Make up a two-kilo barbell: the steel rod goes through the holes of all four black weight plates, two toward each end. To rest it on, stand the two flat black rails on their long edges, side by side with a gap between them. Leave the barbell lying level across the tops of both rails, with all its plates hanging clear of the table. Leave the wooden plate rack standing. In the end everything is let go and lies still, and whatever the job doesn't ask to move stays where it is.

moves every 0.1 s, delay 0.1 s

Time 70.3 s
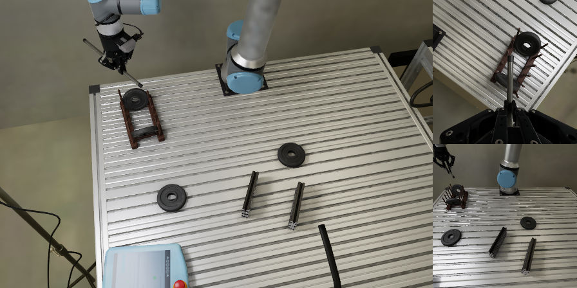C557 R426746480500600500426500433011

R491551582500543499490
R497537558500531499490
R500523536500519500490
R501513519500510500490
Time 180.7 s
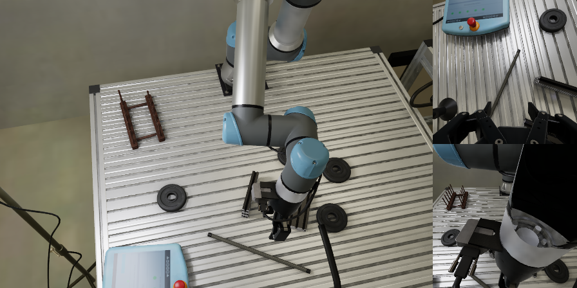C557 R539756345483598488499512599073

hold
R501501500499500500500
R504505500498497501500
R508510500497492503500
R514517502496486505500
R520522504495480507500
R525528507493475508500
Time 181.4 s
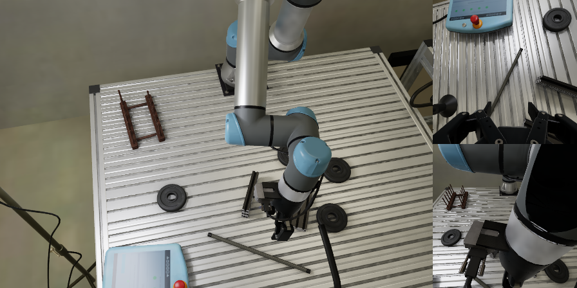C557 R540758345482597485493514599073

R530532511492470510500
R534535517491466512500
R537534522491463514500
R539532529490461516500
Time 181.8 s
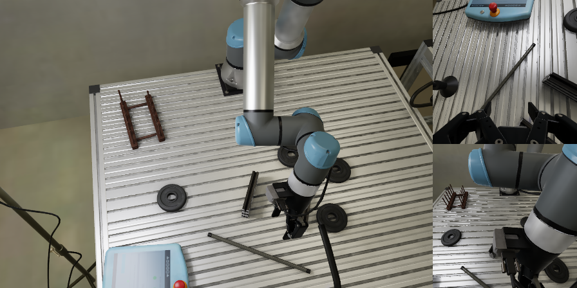C557 R547765347480594474469519593073

R540529535490460518500
R539525541489460519500
R537520546489461520500
R534515550489462521500
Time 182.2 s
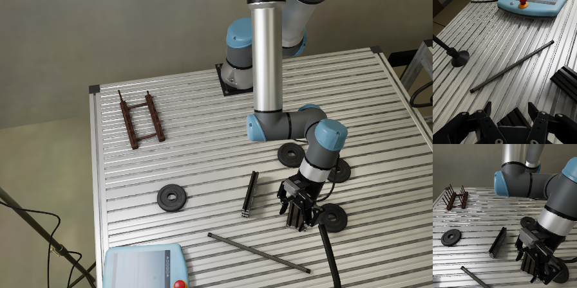C557 R557772354478588459438520576073

R530510553489464521500
R526505554489467521500
R522501553490470520500
R518498550491474518500
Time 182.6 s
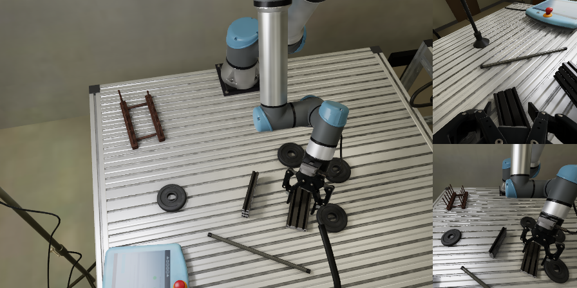C557 R565775366478580444415513551073

R514496545493478516500
R510495537494483513500
R507496528496488509500
R504498518497492506500
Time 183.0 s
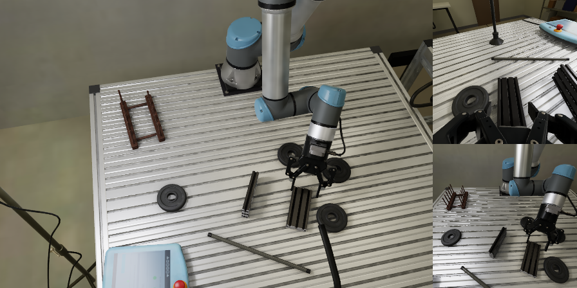C557 R569773376479573435406503533073

R502499511499496503500
R501500506499498502500
R500501503
R500501502
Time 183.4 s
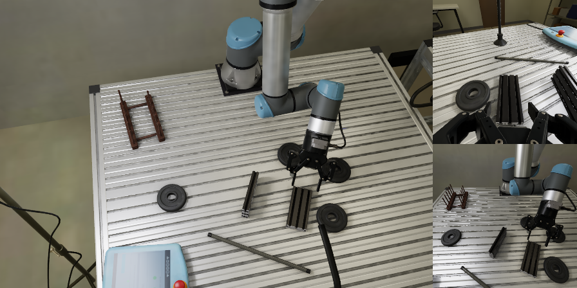C557 R570773380480571432404501529073

hold
R500502501
hold
hold
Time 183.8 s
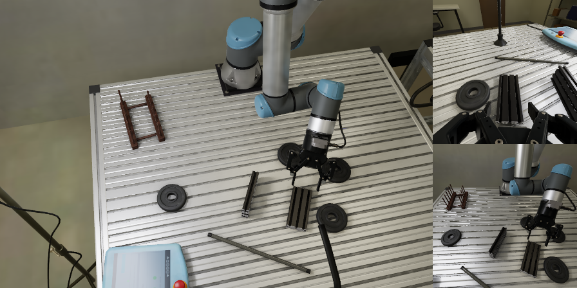C557 R570773380480570432404500529073

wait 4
R499505497
R498510495
R497515493
R497518490
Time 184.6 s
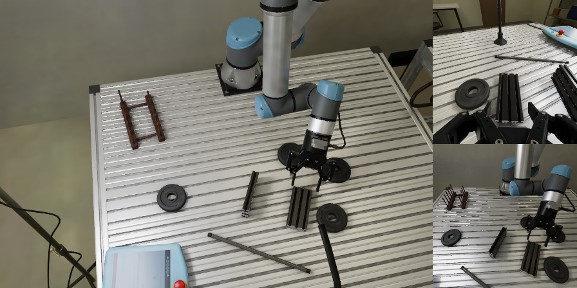C557 R570774380480571432404500529073

R496519489
R496519488
R496518488
R496516488
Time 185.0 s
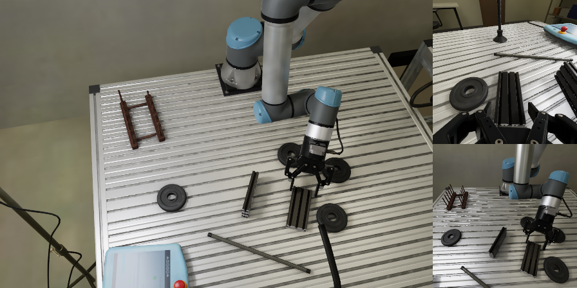C557 R569779378480571432404500529073

R497514489
R497511490
R498508492
R498506493
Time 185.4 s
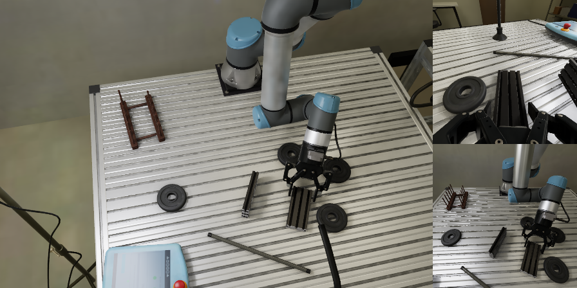C557 R568783375480571432404500529073

R499504495500501500477
R499502496500501500477
R499501497500501500477
hold
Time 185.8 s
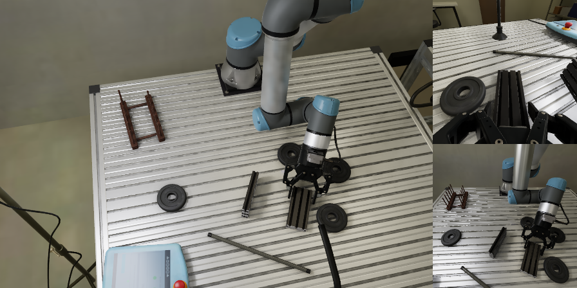C557 R568784374480571432404500529067

R500500499500500500489
R500500500500500500489
R500500500500500500489
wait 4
R500493501508500497490
R500485501516500495490
R500478502523500493490
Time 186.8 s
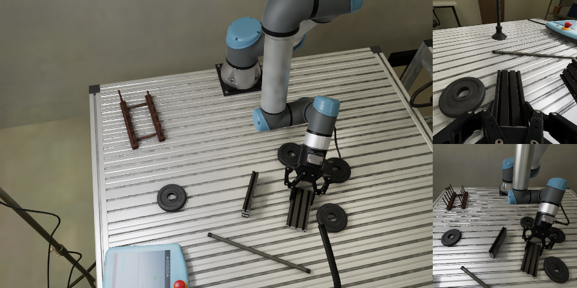C557 R568784374480572434404500529061

R500471502528500492490
R500469502530500491490
R500468503531500491490
R500468504531501490490
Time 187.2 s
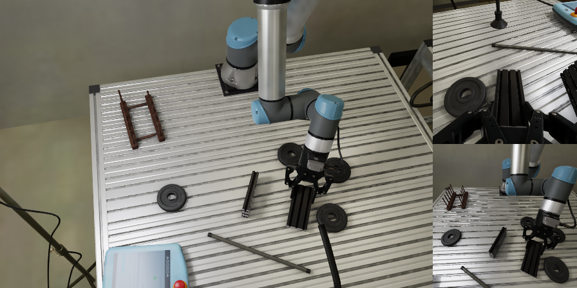C557 R568779374485586451404499529061

R501468504532500490490
R501469504532500490490
R501470504532500490490
R501472503532500491490
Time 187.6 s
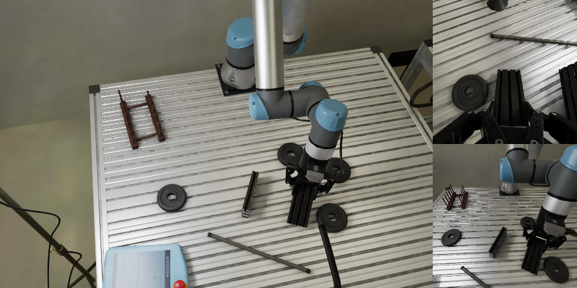C557 R568772375493597476404500529061

R500474503532500491490
R500477503532500491490
R500482503532500491490
R500485503532501490490
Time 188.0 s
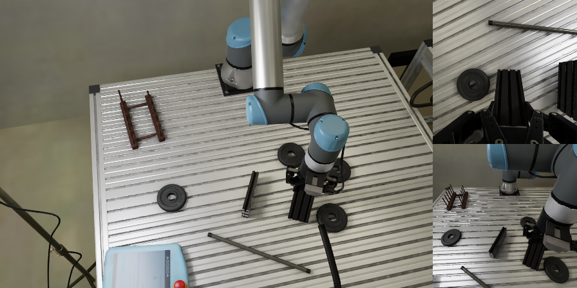C557 R569767376500600503404500529061

R501487503532501490490
R501489503532501490490
R501491503532500490490
R501493502532500490490
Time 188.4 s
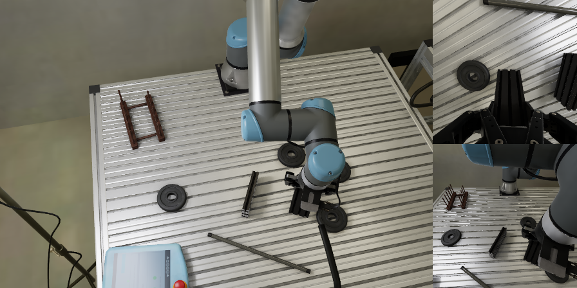C557 R569764376509595530404500529061

R500495502532500490490
R500497502532500491490
R500498502532500491490
R500499501525500493490
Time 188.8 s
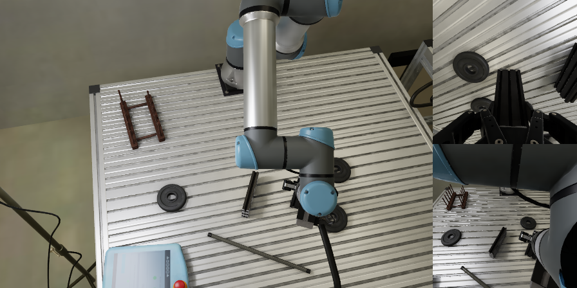C557 R569763377516583554404500529061

R500500500517500495490
R500501500510500497490
R500502500505500498490
R500502499
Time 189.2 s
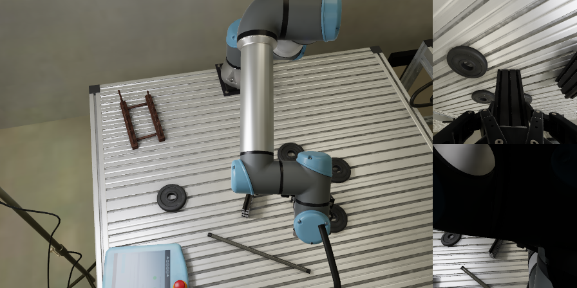C557 R569763377520571567404500529061

R500502499
hold
hold
R500502500500500500519
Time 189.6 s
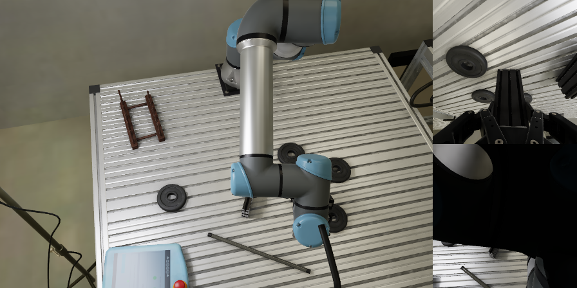C557 R569763377521570568404500529061

R500502500500500500519
R500502500500500500519
R500502500500500500519
R500501500500500500508
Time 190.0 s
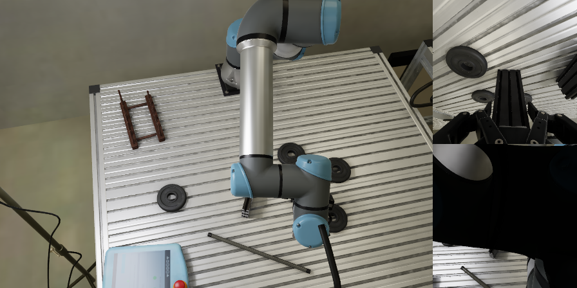C557 R569763377521570568404500529076

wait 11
R501500500500508500500
R501500500500517500500
R502500500500525500500
R502499500499530500500
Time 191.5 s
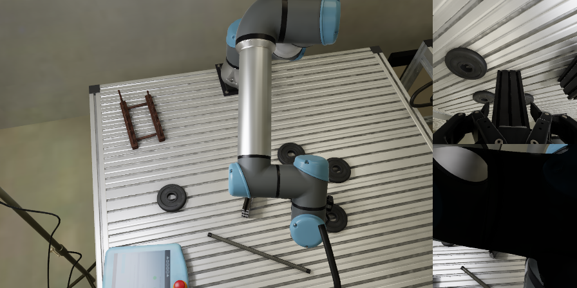C557 R569764377524570567406500534080

R502499499499532500500
R502499499499533500500
R502499499499534500500
R501499499500534500500
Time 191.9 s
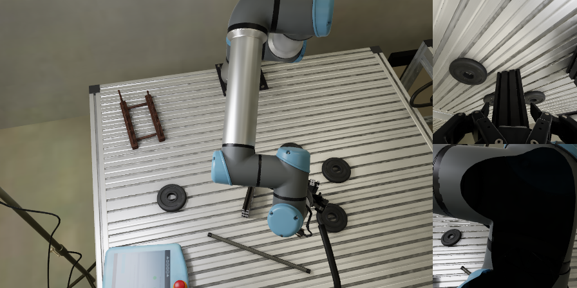C557 R570764377541570558418500557080

R501499499500534500500
R501498499500534500500
R501498498500534500500
R501498498500534500500
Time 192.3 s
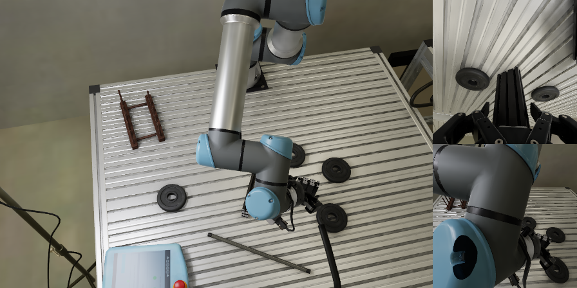C557 R570764377555570545438500578080

R501498498499534500500
R500498498499534500500
R500498498499534500500
R500497498500534500500
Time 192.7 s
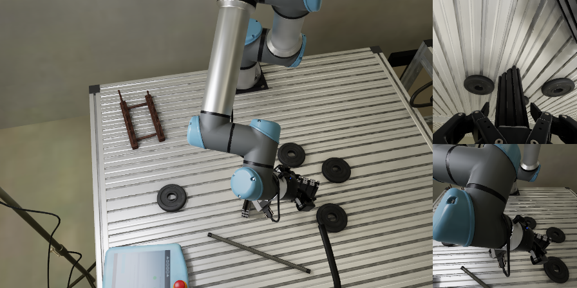C557 R570765377565571527462500593080

R500497498500534500500
R500497498500535500500
R500498498500535500474
R500498498499535500474
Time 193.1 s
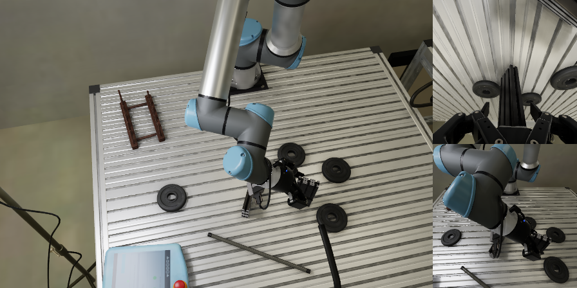C557 R570764376570571508490499599080

R500498498499534499474
R500497498499534499490
R500497498499526499460
R500497499500518500460
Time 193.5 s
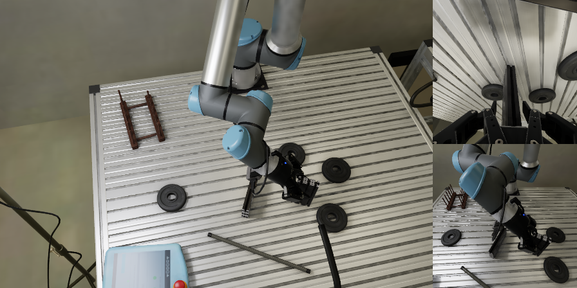C557 R570765376569571487519500598054

R499497499500510500460
R499498500500505500460
R499498500500502500473
R499498500499501500488
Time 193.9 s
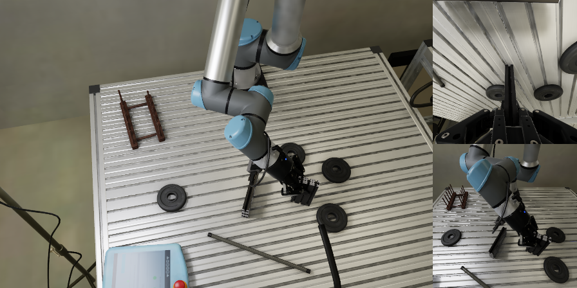C557 R570764376568571480530499596022

R500498499499500500488
R500498499499500500488
hold
hold
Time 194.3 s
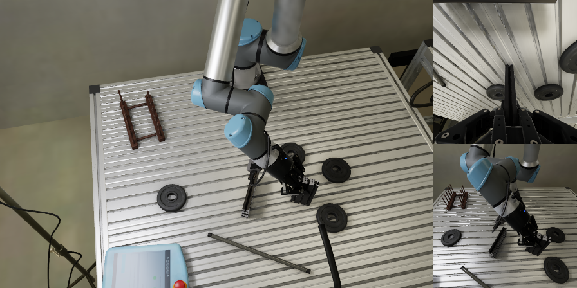C557 R570764376567571479530500595022

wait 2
R500496500
R500492500
R500482500
R500474500
R499464500497495506490
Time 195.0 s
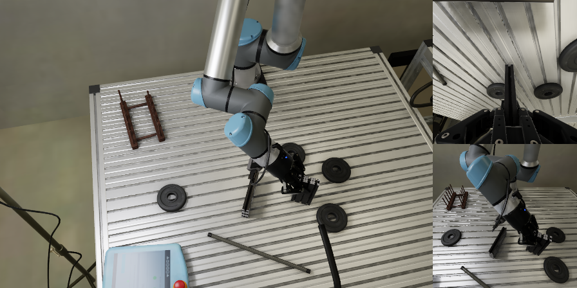C557 R570762376567571479530500595022

R498457500494490512490
R498453500491486518490
R498450500489483521490
R497448499487481523490
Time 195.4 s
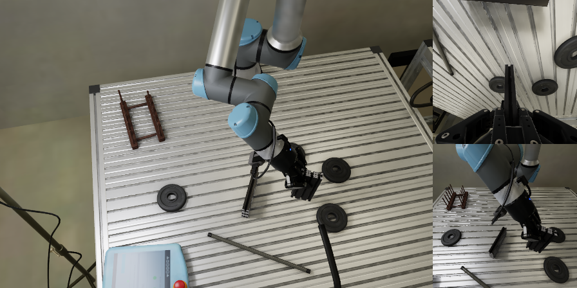C557 R570752376563575480524506597022

R497447499487480524490
R497446499486480525490
R496446499486480525490
R496446499486480525490
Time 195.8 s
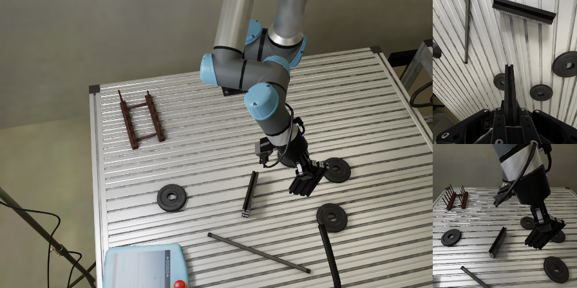C557 R569740375550584481505519598022

R496445499486480525490
R497458499490485519490
R498471499493490513490
R499483500496494508490
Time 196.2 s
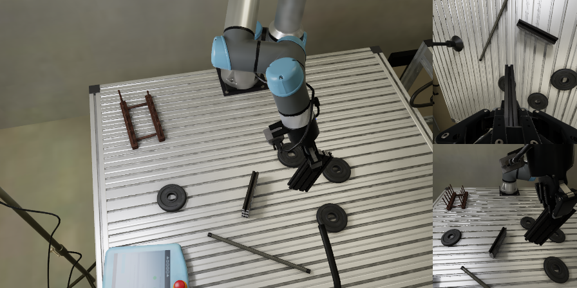C557 R568728375536591478485529595022

R499491500498497504490
R500496500
R500498500
hold
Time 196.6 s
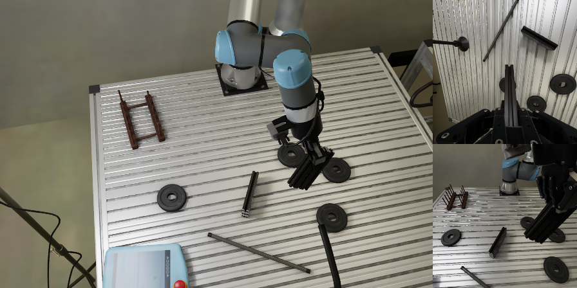C557 R568725375532592477480530593022

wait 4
R500502499
R499507497499498502490
R499515493497495504490
R498526489494492508490
R497537485492488511490
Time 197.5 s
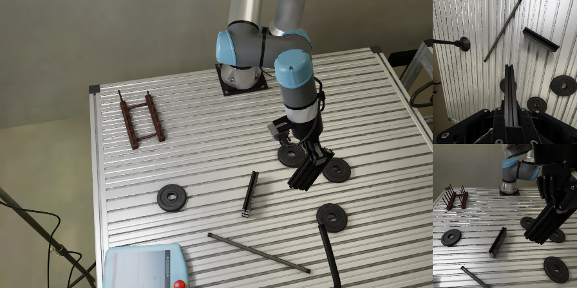C557 R568726374531592476478531592022

R497545482490485514490
R496553480488483517490
R497558480487481520490
R497562480485479522490
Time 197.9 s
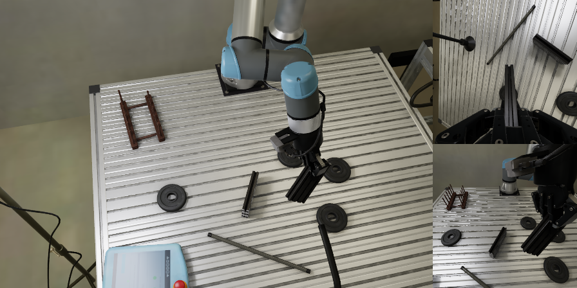C557 R567735370524593472464535586022

R498564482484477525490
R498564485484476526490
R499562489483476527490
R499559494483477528490
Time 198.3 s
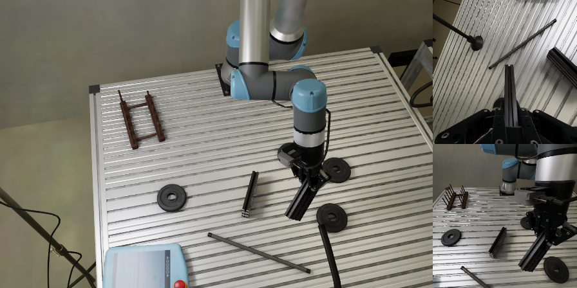C557 R566750365511592463442536573022

R499555499484477529490
R500549504484478529490
R499543509485480528490
R499537513486481527490
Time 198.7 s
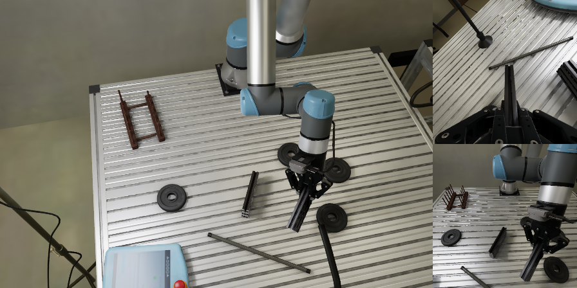C557 R566763364498587452421528555022

R498531517487483526490
R498525520488485524490
R497520521489487522490
R497515521490489520490
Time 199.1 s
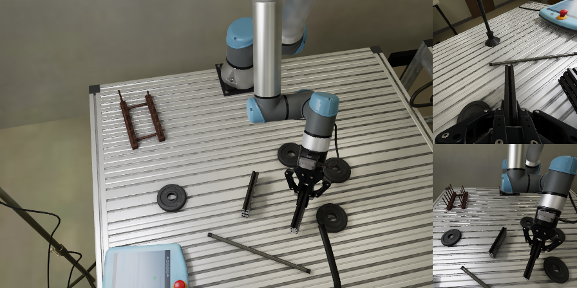C557 R566771367487580441410515540022

R497512520492491517490
R497508517494493514490
R497506514496495510490
R498504509497497506490
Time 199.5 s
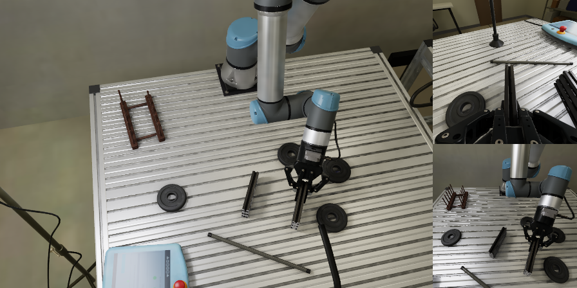C557 R565774372481573434405504532022

R499503506499498504490
R499503504
R499502503
R499502502
